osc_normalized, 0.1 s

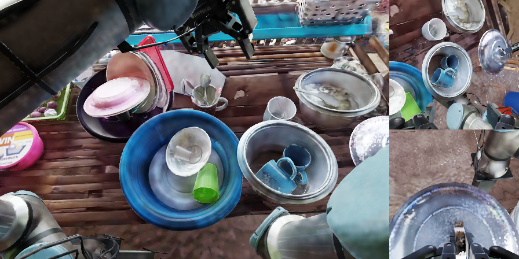R 318 -509 251, -42 5 -90, 13 99 0, 16. L 390 -52 437, -29 -54 -79, -25 -76 60, 75. Camera 66 -17 768, 46 6 -89, 8 -100 -3

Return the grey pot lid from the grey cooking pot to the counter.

[0.002, -0.002, -0.031, 0.000, 0.000, 0.000, 1.00, 0.000, 0.000, 0.000, 0.000, 0.000, 0.000, -0.71]
